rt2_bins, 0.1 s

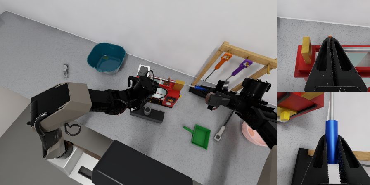R 482 -139 209, 37 78 -50, 70 12 71, 15. L 439 110 221, 93 14 -34, 15 -99 0, 4. Camera 128 4 727, 38 18 -91, 42 -91 0

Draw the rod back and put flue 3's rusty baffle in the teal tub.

0 128 127 128 128 128 128 255 128 128 128 128 128 128 255
